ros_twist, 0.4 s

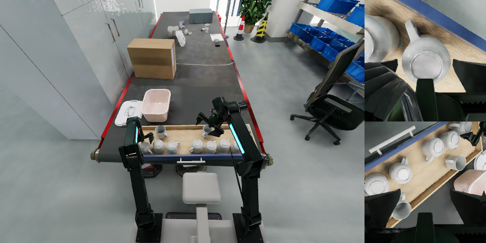R 428 -46 293, 18 48 -86, 40 76 51, 88. L 445 351 78, -8 -4 -100, -48 87 0, 88. Camera -66 53 959, 64 3 -77, 1 -100 -3

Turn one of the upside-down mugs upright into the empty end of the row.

right_twist: {linear: {x: 0.000, y: 0.000, z: 0.000}, angular: {x: 0.00, y: 0.00, z: 0.00}}
right_gripper: {position: 0.088}
left_twist: {linear: {x: 0.000, y: 0.001, z: -0.036}, angular: {x: 0.00, y: 0.00, z: 0.00}}
left_gripper: {position: 0.088}
